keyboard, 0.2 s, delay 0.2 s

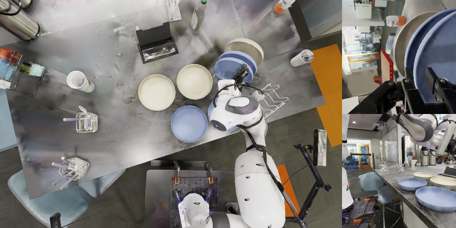R 384 756 291, 49 34 80, -18 94 -29, 28. Camera 988, 6 99 9, 100 -6 0

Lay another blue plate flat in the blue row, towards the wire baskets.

> d1 f1 w1 x1
